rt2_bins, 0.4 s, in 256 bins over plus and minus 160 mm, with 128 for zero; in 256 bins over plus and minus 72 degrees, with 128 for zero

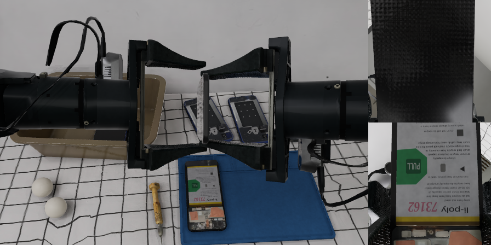R 268 -11 310, 33 90 -28, -71 4 -70, 69. L 291 11 294, 15 -97 -21, 71 -4 70, 93. Camera 17 20 554, 69 1 -72, -1 -100 -2

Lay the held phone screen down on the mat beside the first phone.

0 130 108 118 121 126 132 183 140 160 108 160 112 122 16
